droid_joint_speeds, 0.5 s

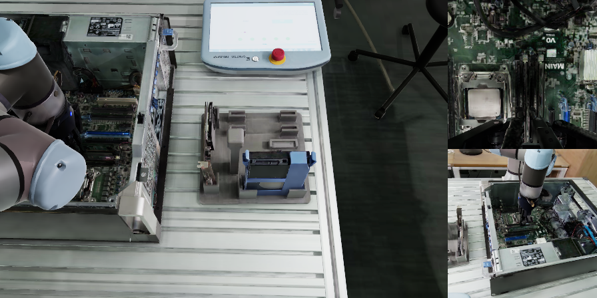R joints 62 -91 135 -135 -91 63, 394 -63 54, 0 0 -100, 100 -1 0, 7. Camera 60 -361 734, 46 2 -89, 2 -100 -1

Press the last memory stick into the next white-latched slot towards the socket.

[0.00, -0.11, -0.06, 0.17, 0.00, 0.00, 0.92]
